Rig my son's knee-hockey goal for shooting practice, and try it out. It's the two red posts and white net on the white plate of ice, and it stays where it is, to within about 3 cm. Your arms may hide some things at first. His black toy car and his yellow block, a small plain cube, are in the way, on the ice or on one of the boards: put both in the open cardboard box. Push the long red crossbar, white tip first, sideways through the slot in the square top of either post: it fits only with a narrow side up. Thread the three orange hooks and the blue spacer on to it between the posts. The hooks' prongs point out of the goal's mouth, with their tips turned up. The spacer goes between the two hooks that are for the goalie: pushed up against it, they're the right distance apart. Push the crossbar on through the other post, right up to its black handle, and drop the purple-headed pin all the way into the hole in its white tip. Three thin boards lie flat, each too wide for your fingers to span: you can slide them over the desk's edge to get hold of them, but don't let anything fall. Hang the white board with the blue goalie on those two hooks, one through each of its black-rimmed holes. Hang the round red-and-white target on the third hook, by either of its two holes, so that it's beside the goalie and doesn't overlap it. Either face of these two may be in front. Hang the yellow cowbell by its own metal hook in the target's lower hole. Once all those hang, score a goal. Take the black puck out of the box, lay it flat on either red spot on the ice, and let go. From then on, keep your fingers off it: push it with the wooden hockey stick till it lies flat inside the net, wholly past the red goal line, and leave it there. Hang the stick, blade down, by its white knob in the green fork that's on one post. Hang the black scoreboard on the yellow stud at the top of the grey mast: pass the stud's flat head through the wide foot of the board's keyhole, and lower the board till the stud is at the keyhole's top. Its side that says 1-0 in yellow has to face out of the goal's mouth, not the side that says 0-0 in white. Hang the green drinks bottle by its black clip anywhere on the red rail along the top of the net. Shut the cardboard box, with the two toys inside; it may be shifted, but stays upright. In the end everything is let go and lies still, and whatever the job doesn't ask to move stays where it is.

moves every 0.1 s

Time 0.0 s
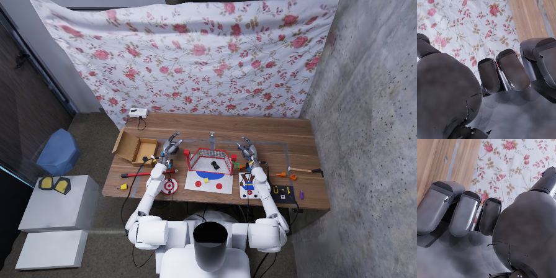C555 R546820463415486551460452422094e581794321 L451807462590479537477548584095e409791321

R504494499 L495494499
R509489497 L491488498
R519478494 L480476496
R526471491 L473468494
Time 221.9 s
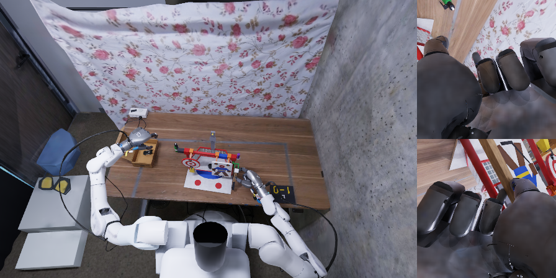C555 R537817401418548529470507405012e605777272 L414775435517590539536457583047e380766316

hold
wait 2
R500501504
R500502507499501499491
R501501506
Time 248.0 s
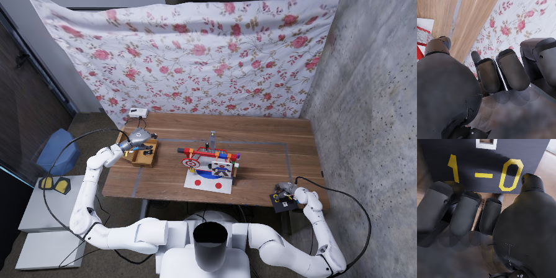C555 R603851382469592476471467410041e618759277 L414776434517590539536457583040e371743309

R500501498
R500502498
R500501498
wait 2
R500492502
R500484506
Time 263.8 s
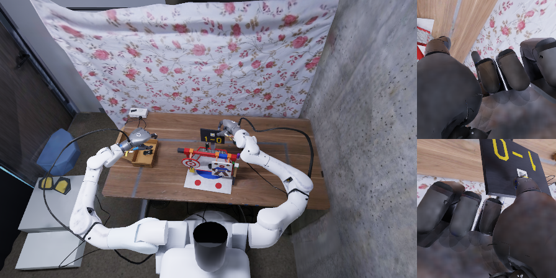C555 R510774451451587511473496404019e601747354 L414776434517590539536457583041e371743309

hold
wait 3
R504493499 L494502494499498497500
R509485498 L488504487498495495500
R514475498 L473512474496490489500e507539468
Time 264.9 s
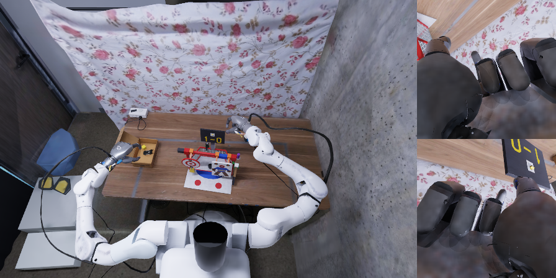C555 R525760447456589514481505402021e613738343 L392782418535586537499461592042e375760289

R566499482510493488508 L439525473493482480505
R559509482508494489506 L438526480493482480500
R554513485506495491500 L437526486493481480500
R542514487505496493500 L439529496492481479500
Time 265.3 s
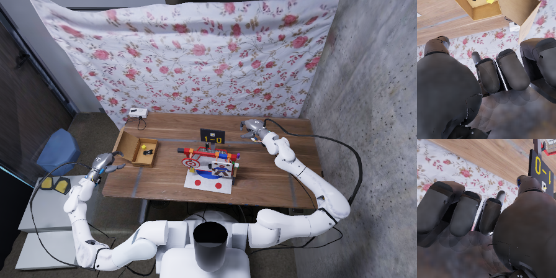C555 R545760440466592521493520402028e623730322 L367792412549578540465476591044e378764285

R535513490504498494500 L441531503492481478500
R530520488502497494500 L446532517492480478500
R531526484502496494500 L450531527493480478500
R539528482504495492507e500534466 L466530540494483480500
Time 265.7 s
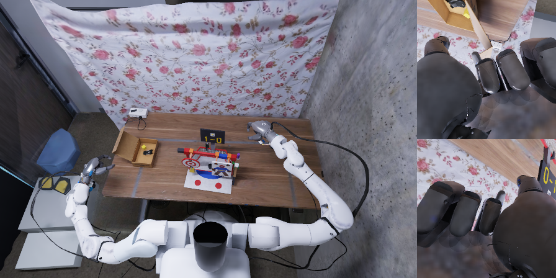C555 R554761438471592527498527404030e624734312 L345806418560566546437502578044e379767294

R546530480505493491507e498552464 L476528550495484481500
R560535475507492489507e495565458 L499520543499491489500
R572539474508493489505e493559456 L516514532501497496500
R563535477506494492506 L517511518
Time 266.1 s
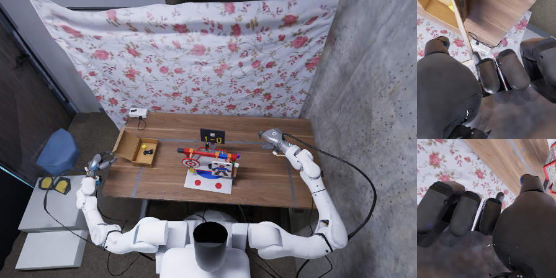C555 R573770429483592535517538409038e623751300 L344815432562559551429513570044e382772306

R548523482507494492500 L513509510
R534513489506496494500 L506504505
R522508493503498497500 L503501502
R510504496 L502501501
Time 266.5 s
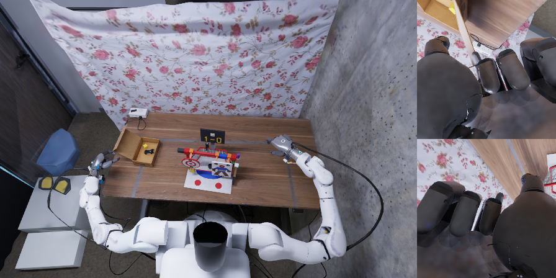C555 R585775425488591541526542413041e621755295 L346816434562559551430514570044e383773307

R504501499 L501501501
hold
hold
hold
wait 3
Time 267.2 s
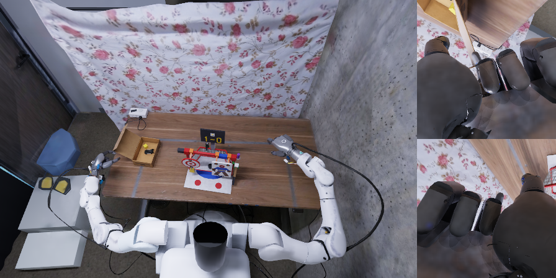C555 R586775425489591541526542413041e621756294 L347817434562559551430514570044e383773307

hold
hold
hold
L502499507
L504499515
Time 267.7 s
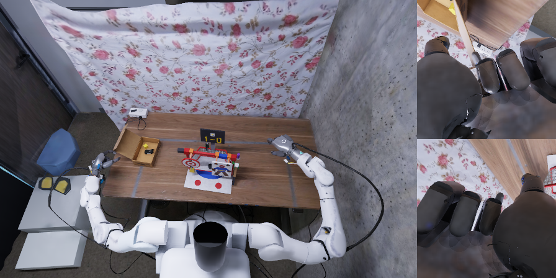C555 R586775425488591541526542413041e621756294 L347817435562559551430514570044e383773308

L504499512
L503499506
hold
hold
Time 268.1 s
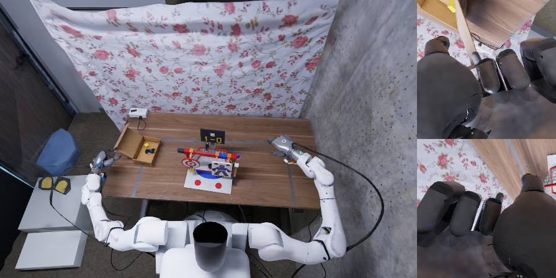C555 R586775425488591541526542413041e621756294 L348816438562559551430513570044e384773311

hold
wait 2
L499501509
L497501518
L499498515
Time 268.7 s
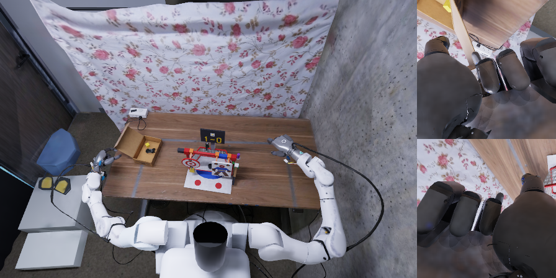C555 R586775425488591541526542413041e621756294 L347818441562560551430514570044e384772315

L501495508
L500497502
hold
hold
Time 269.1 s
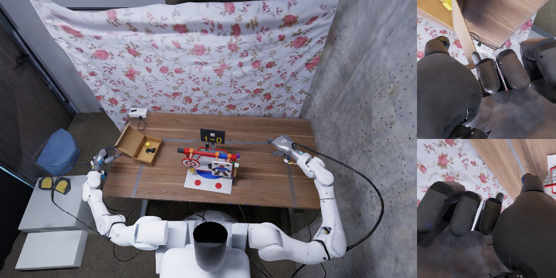C555 R586775425488591541526542413041e621756294 L347817442562559551430514570044e384772317

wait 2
L504496506501500501500
L508493511
L519487508
L528483502
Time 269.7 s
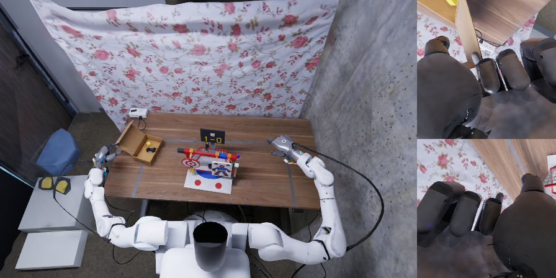C555 R586775425488591541526542413041e621756294 L351813446562559552429513569044e384773313

L537485493
L541490487
L544497484
L545502484
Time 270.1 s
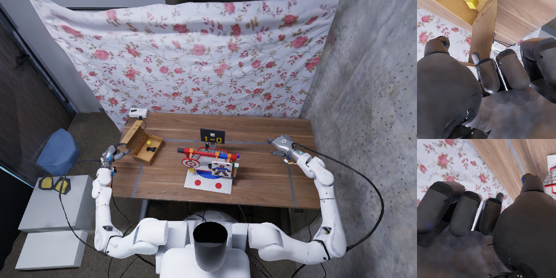C555 R586775425488591541526542413041e621756294 L367807442561559553429512570045e385776299

L545510485
L544515486
L542522486
L539525487e508506483
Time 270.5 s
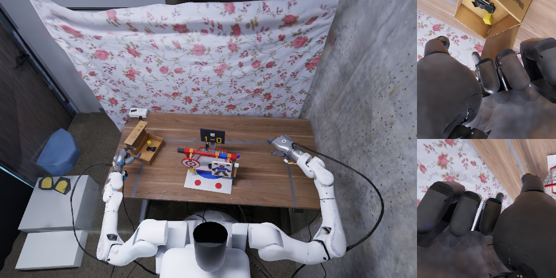C555 R586775425488591541526542413041e621756294 L381811438561559552429512570045e388779291

L535532488e508507488
L532536489
L526540491
L522541493
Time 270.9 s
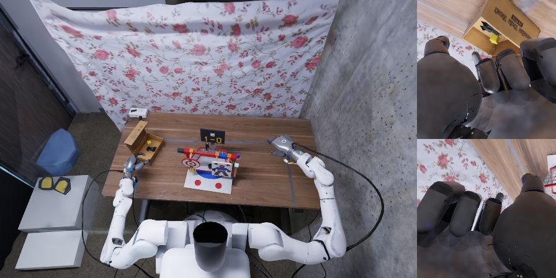C555 R586775425488591541526542413041e621756294 L394825434562559552430512570045e392783287

L513537496
L508531498
L503521500
L502516500
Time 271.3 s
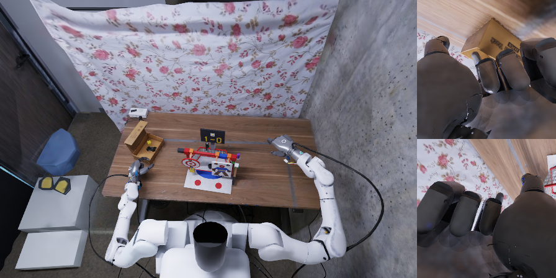C555 R586775425488591541526542413041e621756294 L397836433562559551430513570045e395786289

L500508500
L499503500
hold
hold
L498493495
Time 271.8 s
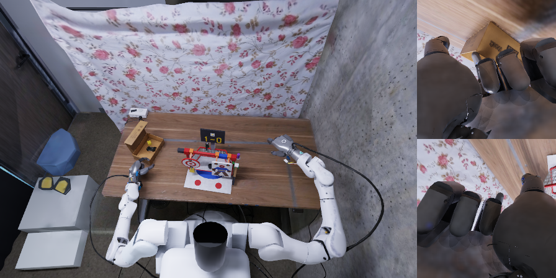C555 R586775425488591541526542413041e621756294 L398838433562559551430513570045e395786289

L497485490
L478476491498501501507
L459472493497502502507
L441469499496501504508
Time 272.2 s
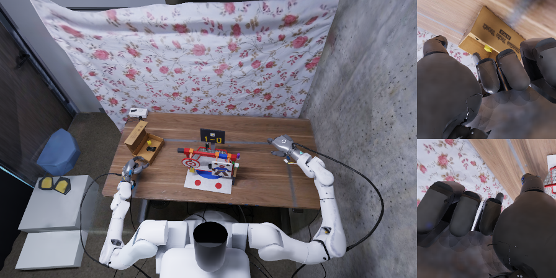C555 R586775425488591541526542413041e621756294 L388828430563561548431515571051e390781287

L436471503496501504505
L434472510495502505508
L434470516494503505507
L439467529493503506514
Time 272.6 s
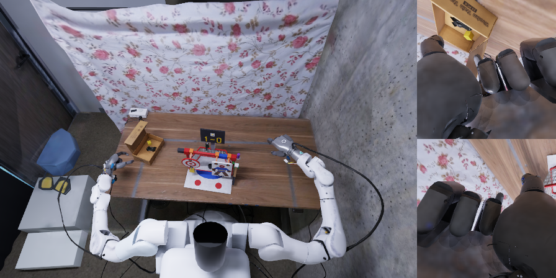C555 R586775425488591541526542413041e621756294 L367821432562567540433518572060e382773295

L444465540492504507512
L479464541491505507515
L507463540492504507511
L523472528496505505507
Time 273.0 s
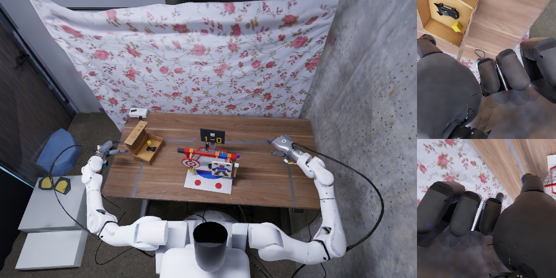C555 R586775425488591541526542413041e621756294 L358810447557578525436523574080e378762316

L520484515498503503500
L509494505
L504498501
hold
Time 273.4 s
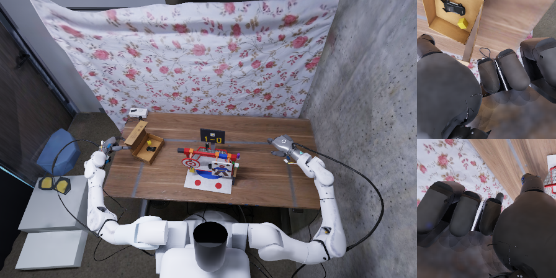C555 R586775425488591541526542413041e621756294 L362808449556579524437522574082e378761317

hold
L508499497
L517499494
L529500489
L536503484
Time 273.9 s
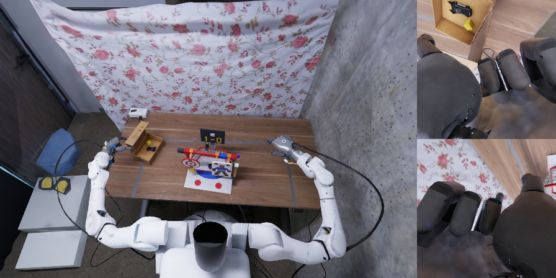C555 R586775425488591541526542413041e621756294 L369807447555580524436522574082e377762311

L540509482
L540514481
L539521482
L537526483
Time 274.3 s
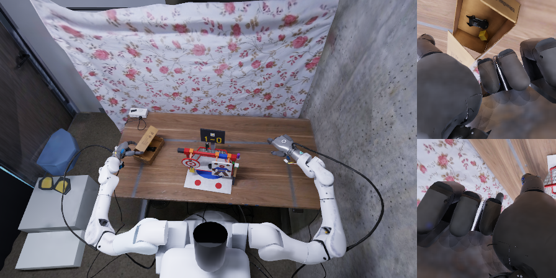C555 R586775425488591541526542413041e621756294 L384811441555580524436521574082e378765303

L533531485
L530534487
L525538488
L521540490
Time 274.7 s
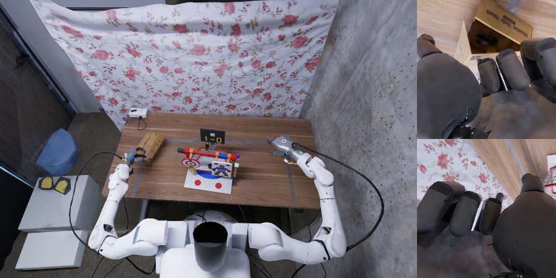C555 R586775425488591541526542413041e621756294 L394824437555580524437521574082e381771299

L515537493
L510533495
L505524498
L503517499
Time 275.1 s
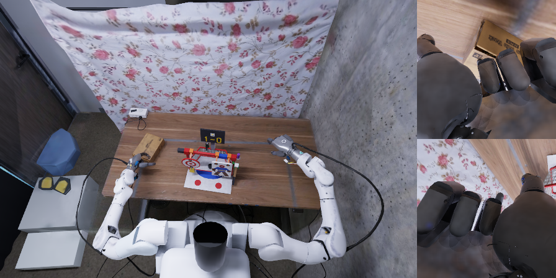C555 R586775425488591541526542413041e621756294 L397835435556580523437522574082e384774298

L501508500
L501503500
L501502499
L500502499
L500502499
L501502499
L500502499
L500502499
L500502499
L500502499
L500502499
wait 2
L500493499
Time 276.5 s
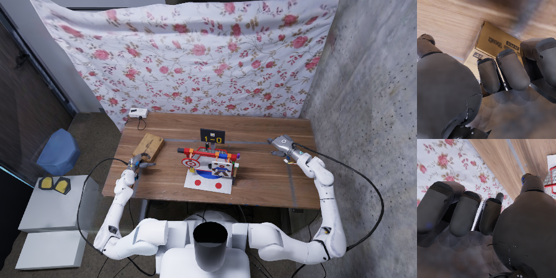C555 R586775425488591541526542413041e621756294 L397836435556580524437522574082e384775298

L501483499
L499465496
L497450494
L494441489501501501492
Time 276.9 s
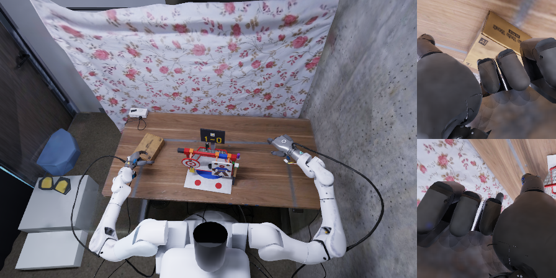C555 R586775425488591541526542413041e621756294 L397823432557579523437524574081e381771295

L494439485501501501492
L493445486501500501494
L495451487
L497466491
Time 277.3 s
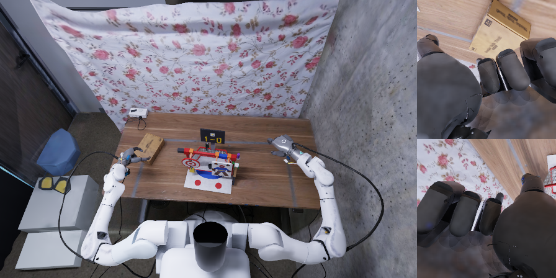C555 R586775425488591541526542413041e621756294 L395804427556579523437524574073e378765289

L498476495
L499489497
L500494500
L501497501
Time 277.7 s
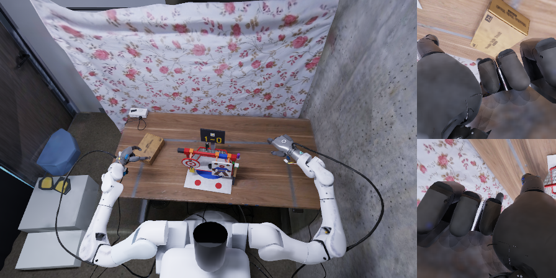C555 R586775425488591541526542413041e621756294 L394800426556580523437524574073e377763288

L501497501
L501497501
L501496501
L500497501
L500498501
hold
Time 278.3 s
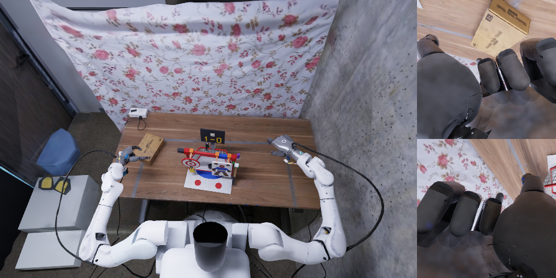C555 R586775425488591541526542413041e621756294 L395800426556580523437523574073e377763288

hold
hold
hold
hold
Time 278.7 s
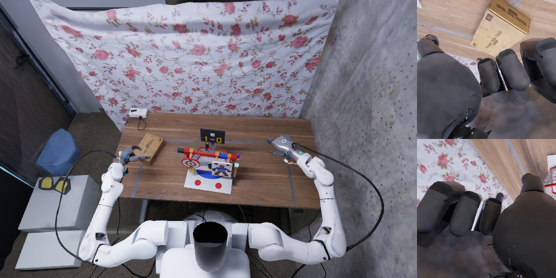C555 R586775425488591541526542413041e621756294 L395800426556580523437523574073e377763288

hold
hold
hold
hold
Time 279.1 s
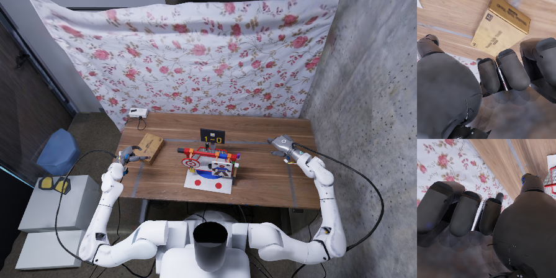C555 R586775425488591541526542413041e621756294 L395799426556580523437523574073e377763288

hold
hold
hold
